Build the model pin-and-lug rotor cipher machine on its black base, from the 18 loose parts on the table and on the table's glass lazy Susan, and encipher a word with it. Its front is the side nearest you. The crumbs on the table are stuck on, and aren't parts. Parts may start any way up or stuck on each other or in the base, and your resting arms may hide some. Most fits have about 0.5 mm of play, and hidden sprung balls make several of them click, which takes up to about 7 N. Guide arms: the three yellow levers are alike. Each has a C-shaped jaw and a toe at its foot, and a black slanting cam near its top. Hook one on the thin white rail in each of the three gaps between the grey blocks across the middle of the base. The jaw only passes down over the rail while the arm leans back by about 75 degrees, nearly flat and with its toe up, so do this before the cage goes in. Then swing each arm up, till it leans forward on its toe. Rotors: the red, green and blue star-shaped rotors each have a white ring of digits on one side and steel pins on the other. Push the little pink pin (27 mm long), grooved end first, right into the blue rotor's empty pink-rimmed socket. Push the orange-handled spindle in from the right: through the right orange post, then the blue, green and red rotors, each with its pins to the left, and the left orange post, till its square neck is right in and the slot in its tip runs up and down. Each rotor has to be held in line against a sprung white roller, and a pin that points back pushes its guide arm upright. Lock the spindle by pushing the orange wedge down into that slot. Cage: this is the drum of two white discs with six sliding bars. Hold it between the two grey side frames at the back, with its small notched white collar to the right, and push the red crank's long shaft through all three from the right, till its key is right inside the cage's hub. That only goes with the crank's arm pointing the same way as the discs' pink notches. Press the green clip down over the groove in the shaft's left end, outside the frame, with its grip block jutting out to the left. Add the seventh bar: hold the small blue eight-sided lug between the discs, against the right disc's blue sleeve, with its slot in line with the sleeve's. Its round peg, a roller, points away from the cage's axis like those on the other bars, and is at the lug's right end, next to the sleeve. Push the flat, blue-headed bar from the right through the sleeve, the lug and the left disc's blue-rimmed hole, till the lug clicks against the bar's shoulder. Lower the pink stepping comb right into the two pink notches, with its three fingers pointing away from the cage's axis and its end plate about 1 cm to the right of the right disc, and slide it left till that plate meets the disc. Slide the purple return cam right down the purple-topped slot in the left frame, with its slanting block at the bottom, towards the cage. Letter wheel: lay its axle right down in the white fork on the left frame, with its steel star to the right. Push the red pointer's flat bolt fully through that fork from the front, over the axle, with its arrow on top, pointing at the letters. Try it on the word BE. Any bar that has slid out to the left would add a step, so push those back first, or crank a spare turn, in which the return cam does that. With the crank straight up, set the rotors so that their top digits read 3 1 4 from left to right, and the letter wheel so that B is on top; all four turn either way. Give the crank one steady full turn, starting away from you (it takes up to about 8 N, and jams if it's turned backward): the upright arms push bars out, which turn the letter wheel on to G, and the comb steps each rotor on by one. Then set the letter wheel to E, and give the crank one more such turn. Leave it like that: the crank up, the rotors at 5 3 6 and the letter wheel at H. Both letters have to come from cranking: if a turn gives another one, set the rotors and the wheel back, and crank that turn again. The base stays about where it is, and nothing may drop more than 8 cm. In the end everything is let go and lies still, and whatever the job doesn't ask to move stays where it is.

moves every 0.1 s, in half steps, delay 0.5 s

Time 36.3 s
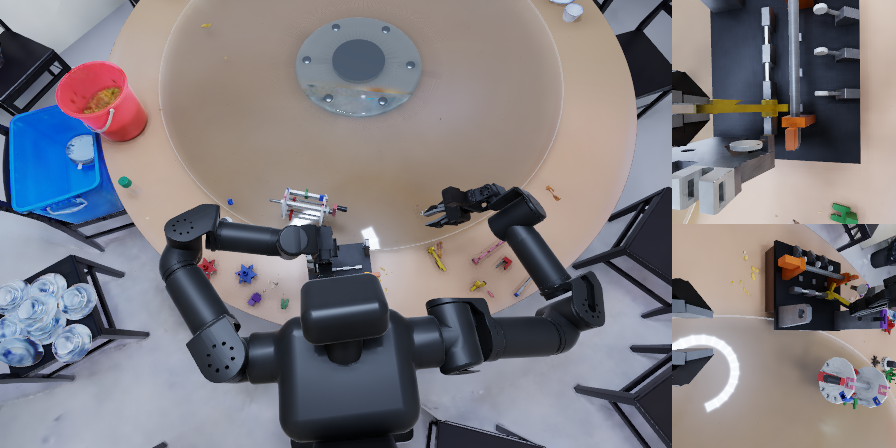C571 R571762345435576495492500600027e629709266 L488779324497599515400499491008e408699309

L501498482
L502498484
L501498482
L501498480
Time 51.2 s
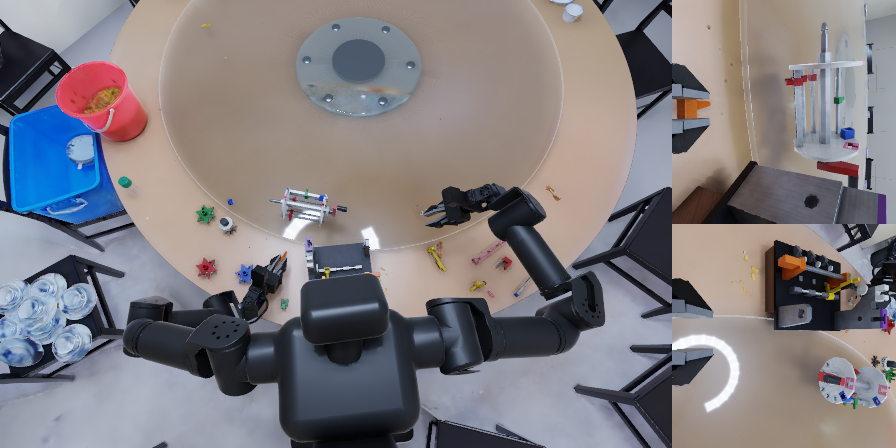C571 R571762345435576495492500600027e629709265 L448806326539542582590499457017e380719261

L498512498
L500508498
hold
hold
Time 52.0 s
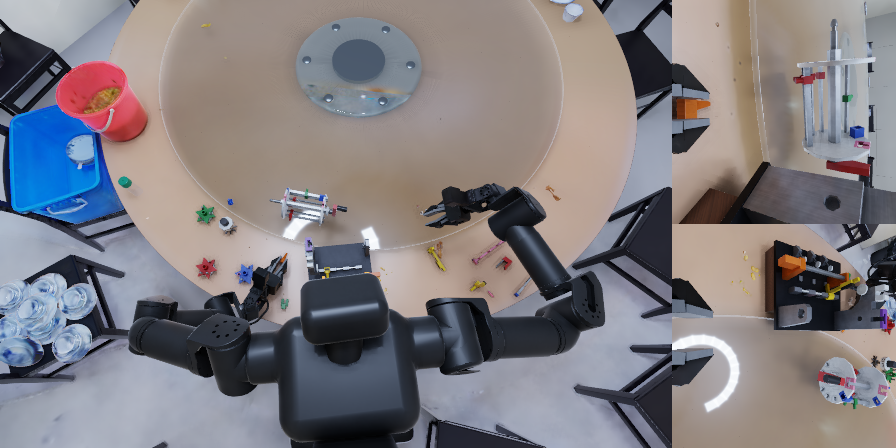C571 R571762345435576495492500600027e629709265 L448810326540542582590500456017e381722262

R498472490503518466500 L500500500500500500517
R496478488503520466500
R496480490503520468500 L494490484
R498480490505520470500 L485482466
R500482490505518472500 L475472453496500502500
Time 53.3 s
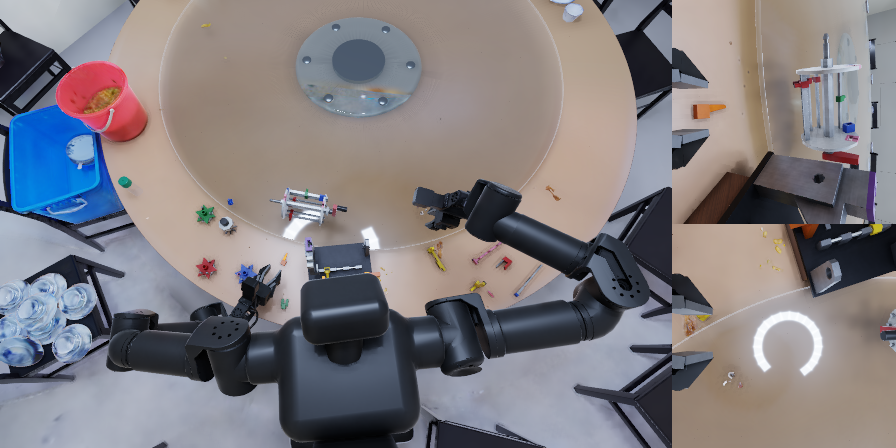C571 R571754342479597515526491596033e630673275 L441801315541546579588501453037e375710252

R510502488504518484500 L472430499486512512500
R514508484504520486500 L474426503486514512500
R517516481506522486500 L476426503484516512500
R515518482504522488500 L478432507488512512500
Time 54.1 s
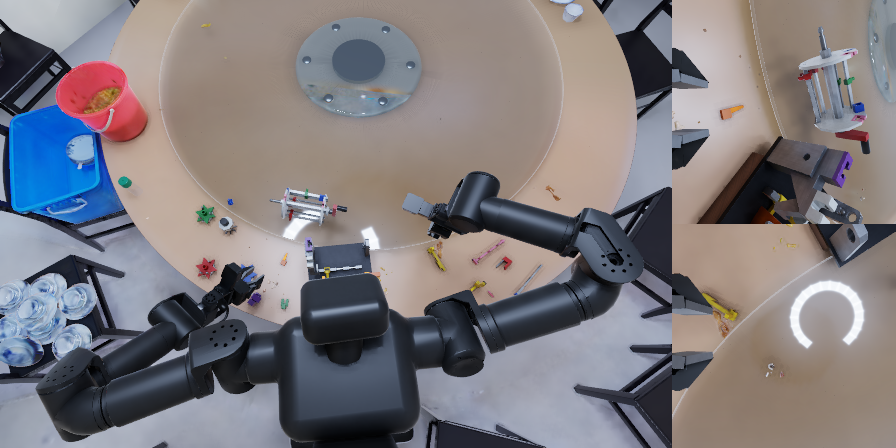C571 R574755337505597523546478586033e623663285 L431779308545570556578500438037e374681225

R529552465496522508500 L498488506
R531558463496524510500
R519536475498516506500
R517538477496512508500
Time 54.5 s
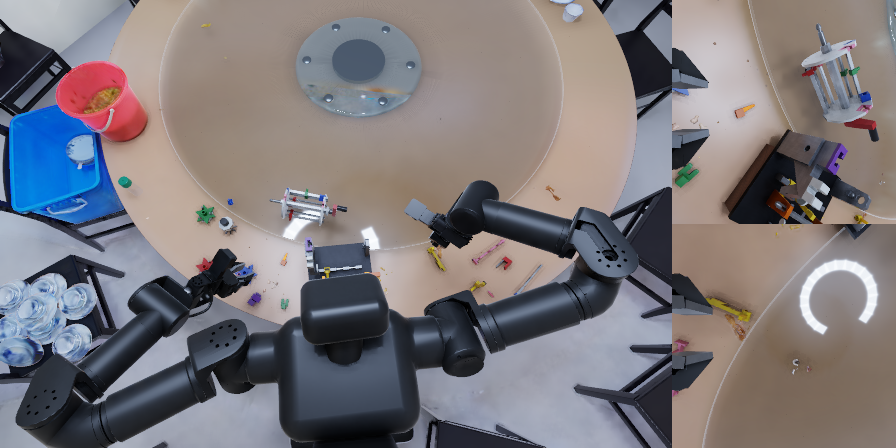C571 R579761332514596523560473575033e625667284 L426767308543580541571498430037e376674220

R523550475496514512500
R525560467492518514500
R513540480496514512500
R516540484496512510500
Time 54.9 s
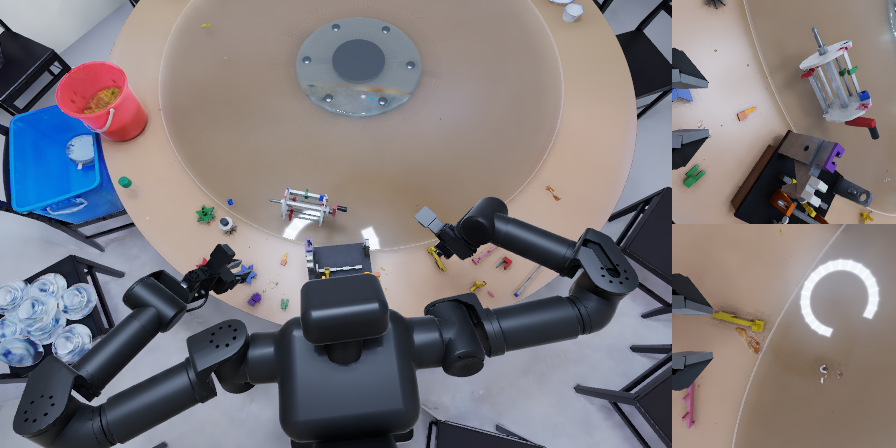C571 R585771325512597519572478566033e630679276 L425764309542582540570499428037e377673220

R519554479494512512500e497532460
R521560473492514512500e499514464
R517544477494510508500
R512538484494506504500
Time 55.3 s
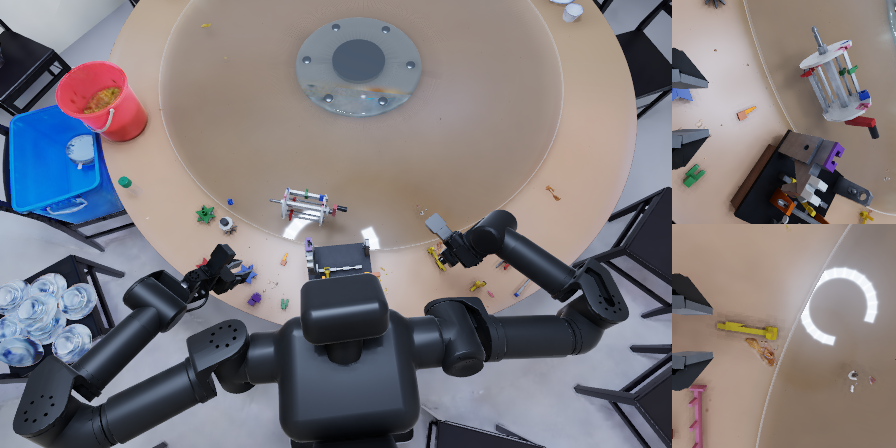C571 R589781320506599515579486559033e632696264 L426764309542582540570499428037e377673220

R508536492496504504500
R508536490
R506530492498504502500e502488506
R504524492e502486508
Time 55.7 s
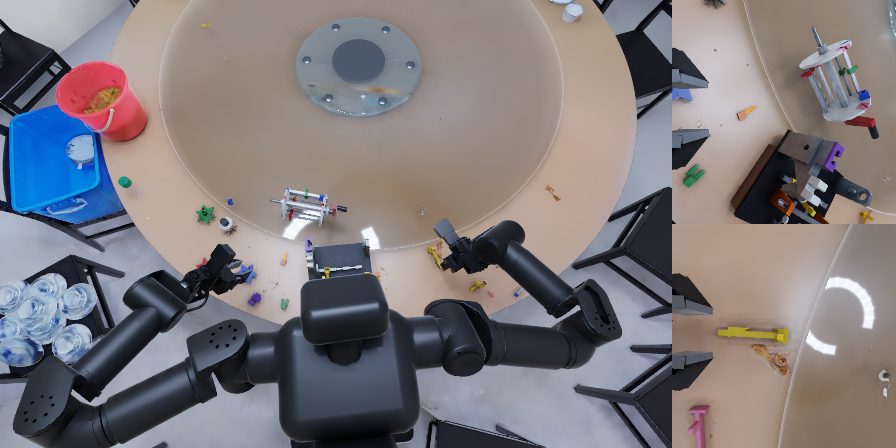C571 R593791316500599512585494553033e632703256 L426764309542582540570499428037e377673220

R508518492496502502500
R504516492
R504512498
R502510496
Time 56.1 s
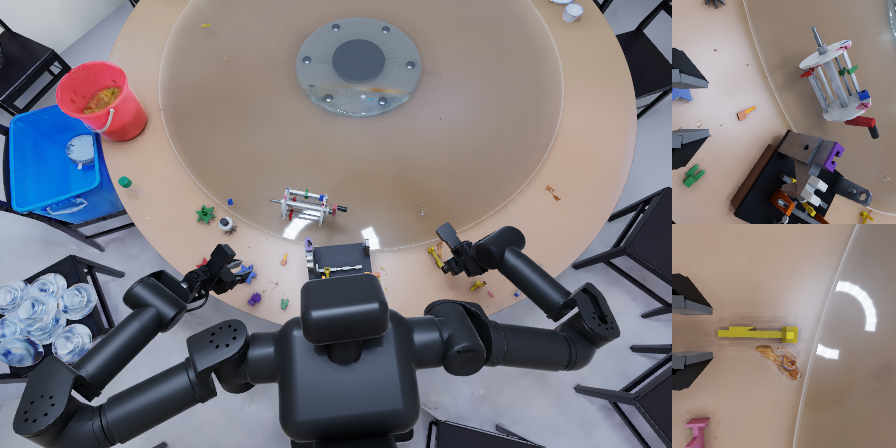C571 R595798315497599510586498550033e632703255 L426764309542582540570499428037e377673220

R504510500
R502510498498502502500
R502510498
R502506500
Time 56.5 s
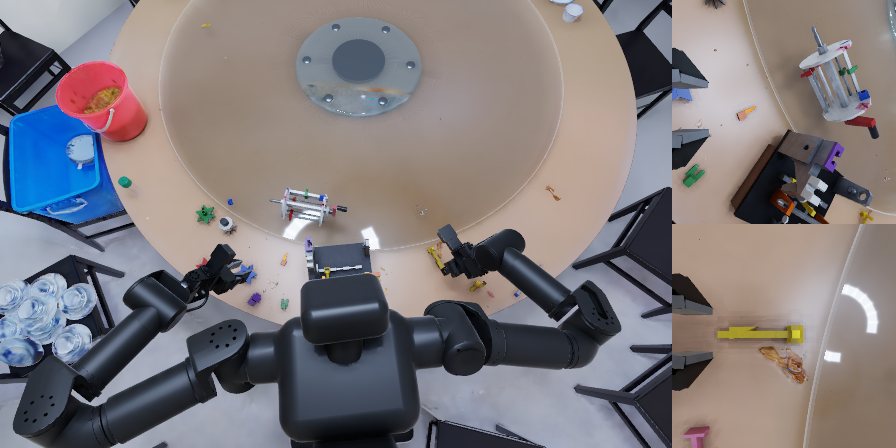C571 R595801314496600508587500549033e632702256 L426764309542582540570499428037e377673220

hold
hold
hold
R500514504
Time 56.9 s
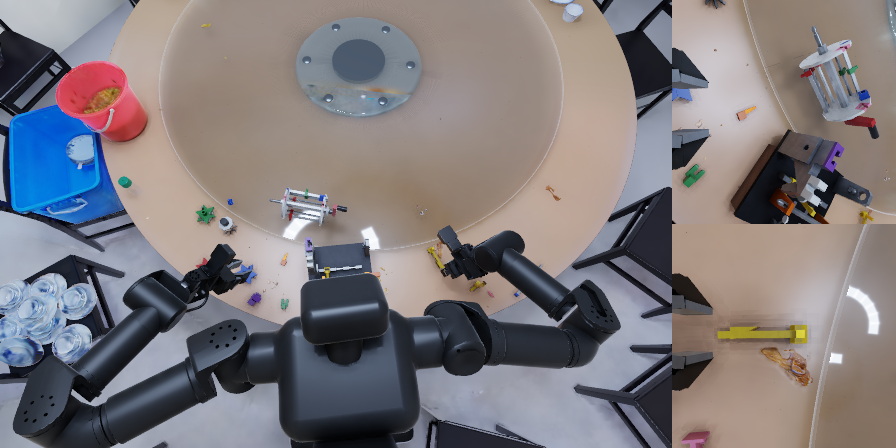C571 R596804313495600508588501548033e632702257 L426764309542582540570499428037e377673220

R498524504
R500524500500498500500
R500520502
R500516502
R498508502
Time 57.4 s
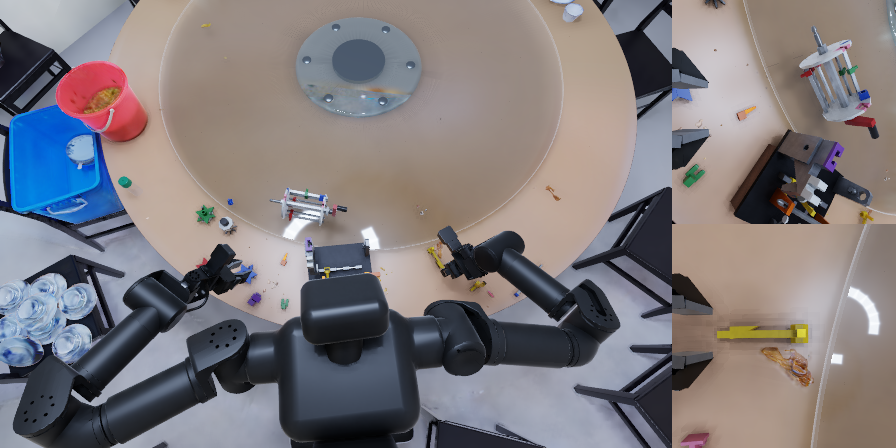C571 R596805314495600508588501548033e632702257 L426764309542582540570499428037e377673220

R498506502
R500510502
R500512500
R498510500
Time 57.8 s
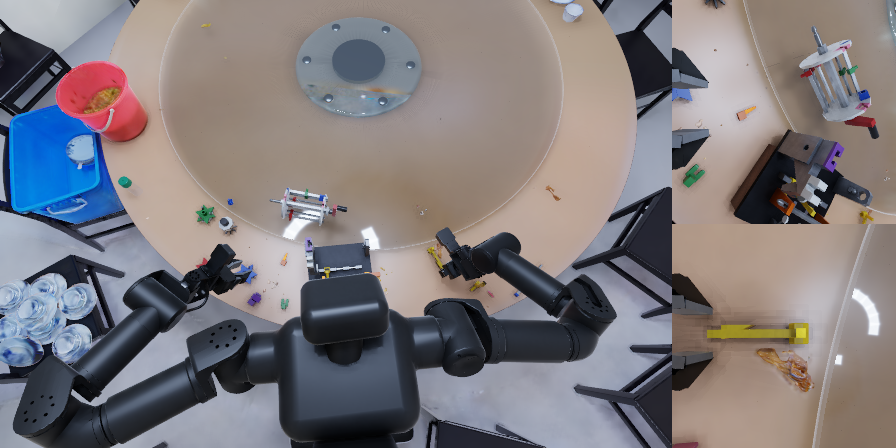C571 R596809314495600508587501549033e632702260 L426764309542582540570499428037e377673220

R498510500
R498508500
hold
hold
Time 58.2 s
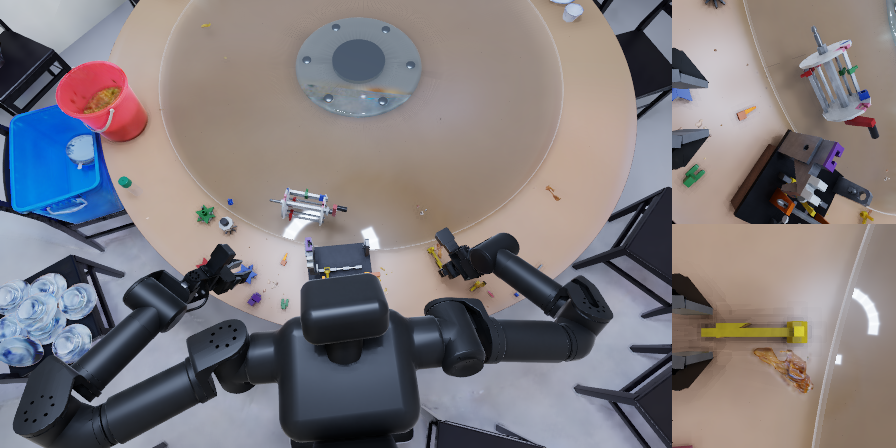C571 R596811314495600508587501549033e631704260 L426764309542582540570499428037e377673220

hold
hold
R500500498500498500467
R500500498500498500467
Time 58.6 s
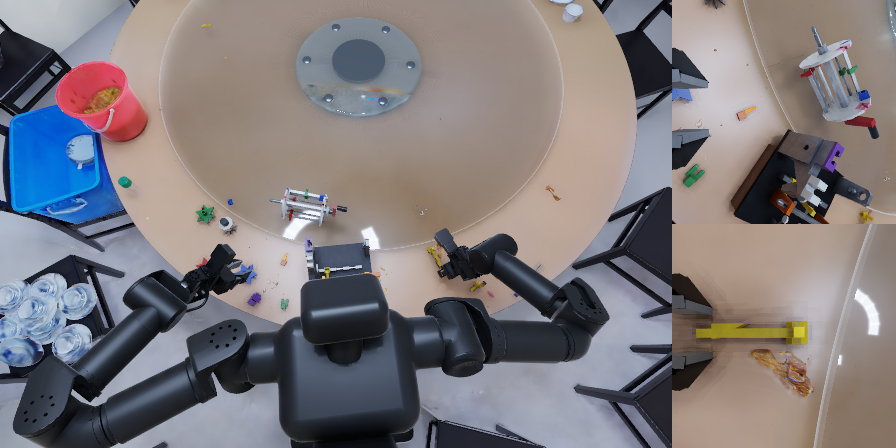C571 R595813314495600508587501549033e631706259 L426764309542582540570499428037e377673220

R500500500500500500479
R500500502500500500492
R500500500500500500492
R500500500500500500492
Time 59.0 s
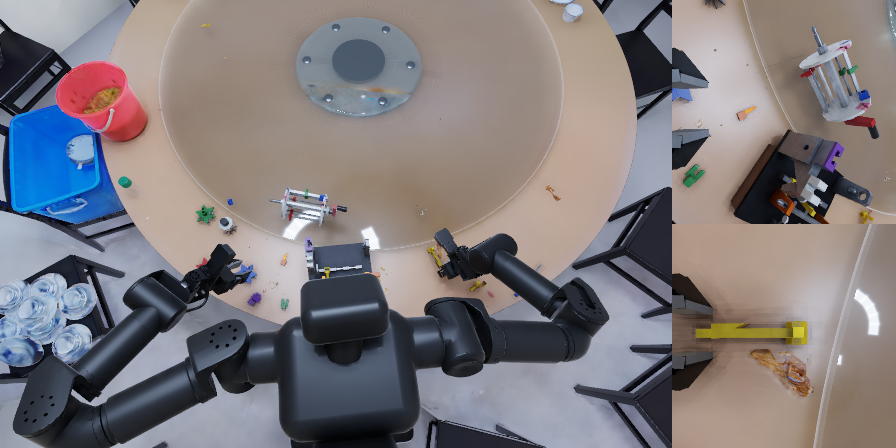C571 R595813314495600508587501549027e631706259 L426764309542582540570499428037e377673220

hold
hold
hold
hold
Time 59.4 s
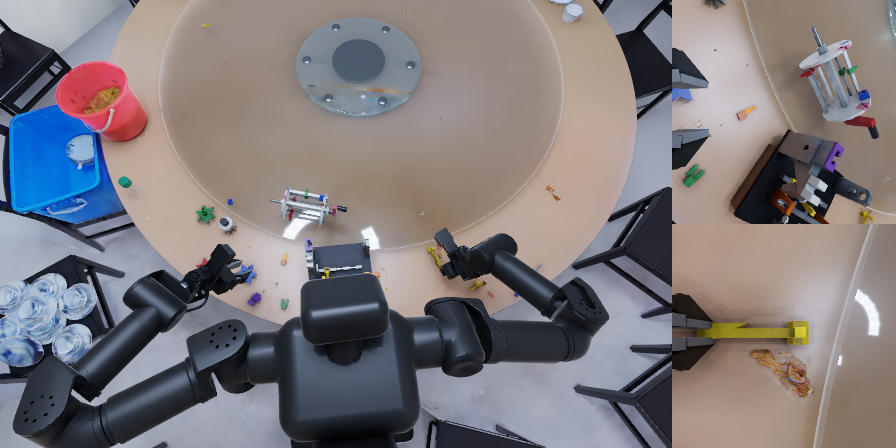C571 R595813314495600508587501549008e631706260 L426764309542582540570499428037e377673220

R500484500
R500470500
R502450504
R502440500
R502426500
R500416498
R500446506
R500482510
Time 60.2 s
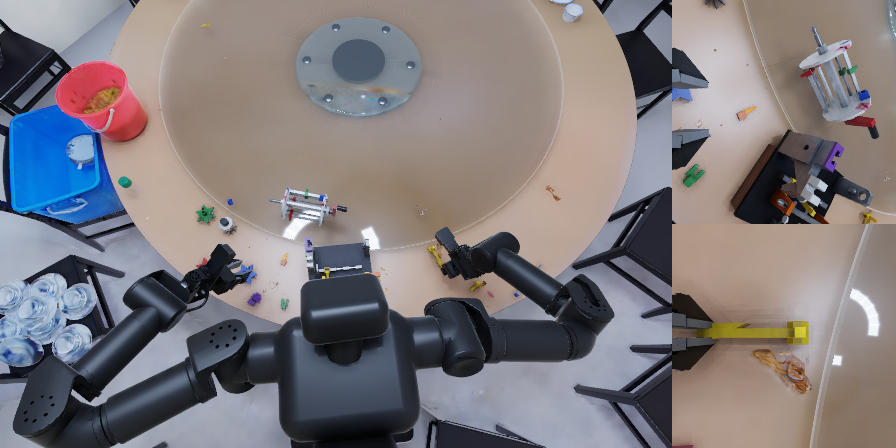C571 R595808314494600508587501549008e632703260 L426764309542582540570499428037e377673220

hold
hold
R498500502e500500502
R492500512504500504492e500504502
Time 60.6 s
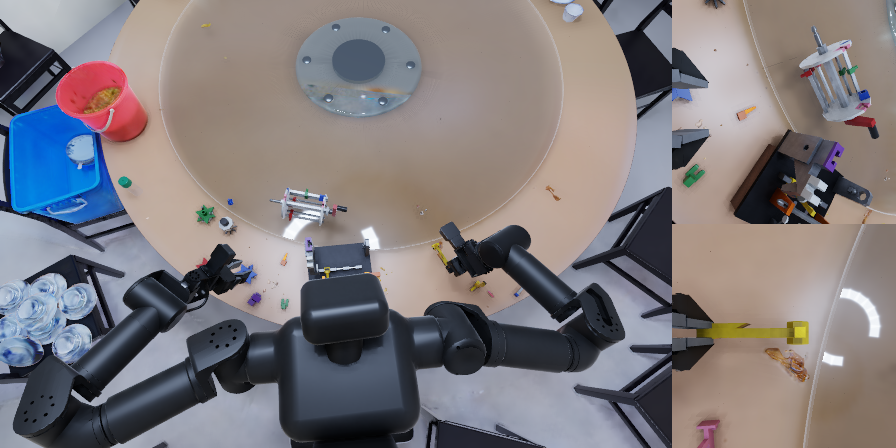C571 R595794314495600507587501549008e632701254 L426764309542582540570499428037e377673220

R481502525508500508492e498510500
R469502535510498512492e496516500
R457500547514496516492e494522502
R446496560519496519492e492528502
R434490568521492525492e490532504
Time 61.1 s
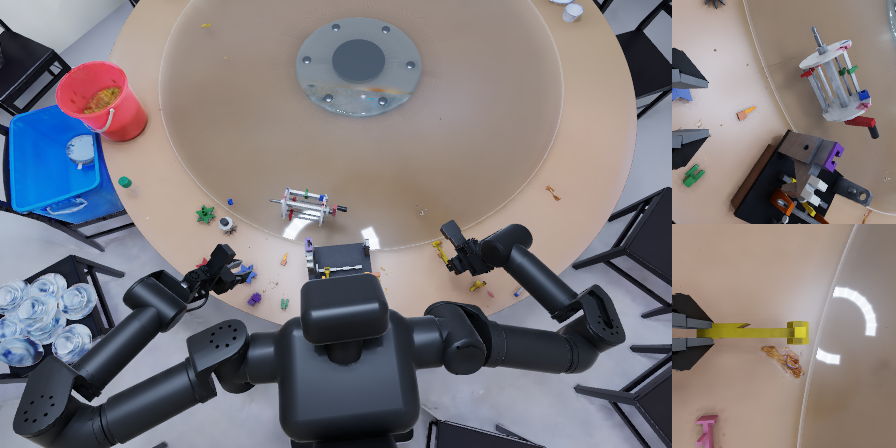C571 R595793315494599508587501549008e632702254 L426764309542582540570499428037e377673220

R420482576525486527492e488536508
R408472579529482527492e486540512
R392460579531476531492e483542519
R378446576531468531492e481544529
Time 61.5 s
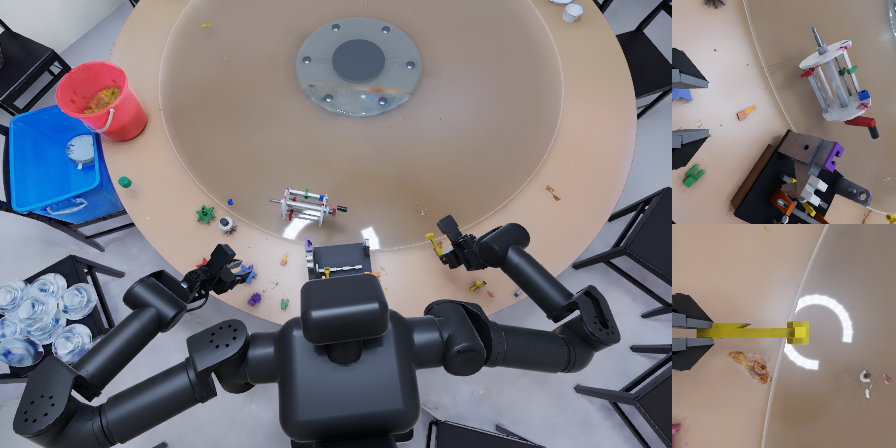C571 R588793323485597517586505551008e631705254 L426764309542582540570499428037e377673220

R368434568533462529492e477544537
R358420558535454529492e473544545
R351412538537446525492e472540553
R349406521539442521492e470534561
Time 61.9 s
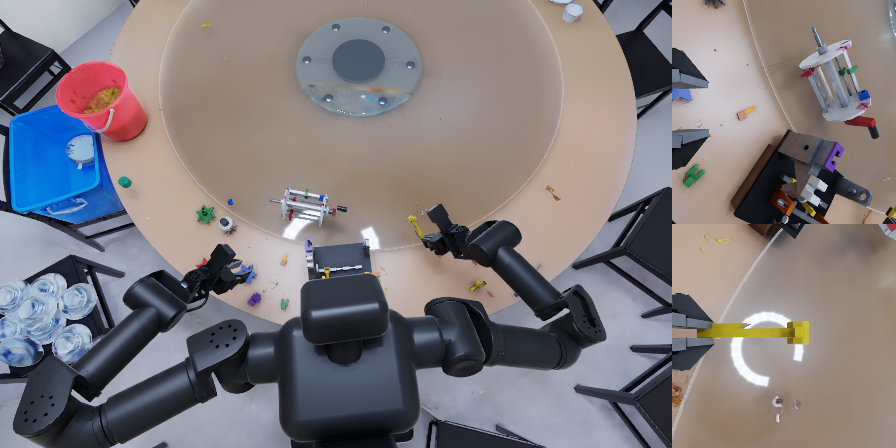C571 R571789338463588531577510562008e629713256 L426764309542582540570499428037e377673220

R348404497538434515492e466528567
R355410476540428507492e462522575
R369418458542426501492e462512577
R386434441544424493492e462502579
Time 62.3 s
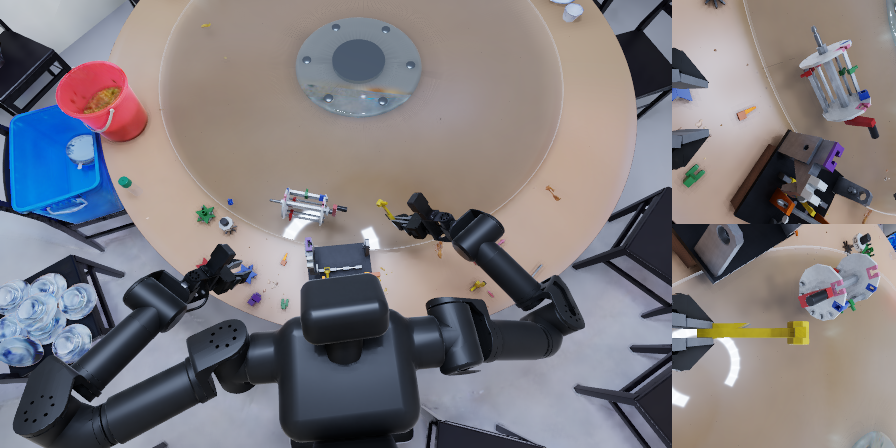C571 R544775351436569534552506585008e624721264 L426764309542582540570499428037e377673220

R408452433546424483492e460494581
R428470430545426475492e460484581
R450486435545428469492e460476579
R474500449547432463492e460468575
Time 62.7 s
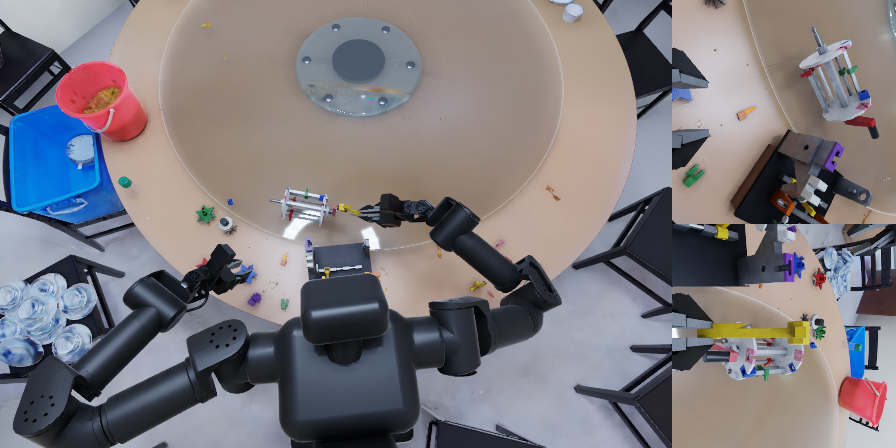C571 R514757349418556514505482598008e617727277 L426764309542582540570499428037e377673220

R495510464547438457492e462462571
R509514482547446455492e464456565
R520514497547452455492e468454557
R530510509545458455492e471452549
